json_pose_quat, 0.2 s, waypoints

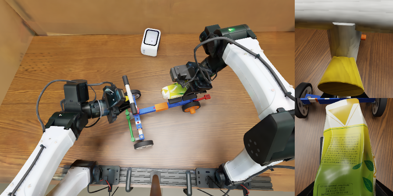R 306 -95 206, -14 48 -87, 97 26 -1, 55. L 248 100 200, 35 -84 -42, -92 -38 0, 14. Camera 42 6 748, 38 5 -92, 2 -100 -5
{"right": {"position": [0.306, -0.095, 0.206], "rotation": [0.208, -0.589, -0.767, -0.151], "gripper": 0.055}, "left": {"position": [0.248, 0.100, 0.200], "rotation": [0.300, 0.702, -0.468, 0.446], "gripper": 0.014}}

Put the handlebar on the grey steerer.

{"right": {"position": [0.306, -0.095, 0.204], "rotation": [0.207, -0.588, -0.768, -0.148], "gripper": 0.050}, "left": {"gripper": 0.000}}
